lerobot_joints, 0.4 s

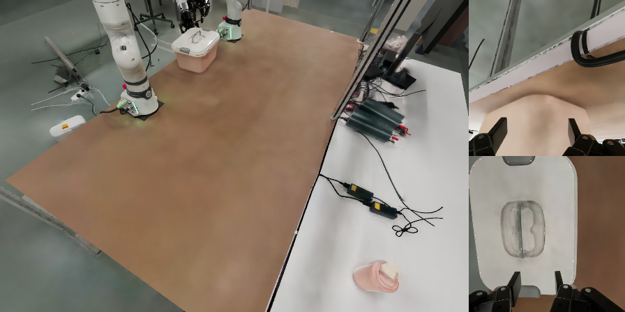R joints 50 0 36 -115 3 111 -12, 24 10 301, -4 -4 -100, 99 13 -5, 45. L joints -51 -50 -109 -154 -5 144 68, -176 200 74, 62 -47 -63, 60 80 1, 75. Camera 856 -1156 868, -24 55 -80, 88 47 6
{"right_j1.pos": 49.7, "right_j2.pos": -0.5, "right_j3.pos": 36.3, "right_j4.pos": -114.5, "right_j5.pos": 3.1, "right_j6.pos": 111.2, "right_j7.pos": -12.1, "right_grip.pos": 51, "left_j1.pos": -51.3, "left_j2.pos": -50.4, "left_j3.pos": -108.8, "left_j4.pos": -154.4, "left_j5.pos": -5.2, "left_j6.pos": 144.2, "left_j7.pos": 68.2, "left_grip.pos": 86}

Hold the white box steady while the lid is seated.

{"right_j1.pos": 49.8, "right_j2.pos": 0.2, "right_j3.pos": 36.4, "right_j4.pos": -114.1, "right_j5.pos": 2.9, "right_j6.pos": 111.2, "right_j7.pos": -11.9, "right_grip.pos": 51, "left_j1.pos": -51.0, "left_j2.pos": -51.3, "left_j3.pos": -109.1, "left_j4.pos": -154.1, "left_j5.pos": -5.2, "left_j6.pos": 144.3, "left_j7.pos": 68.2, "left_grip.pos": 85}
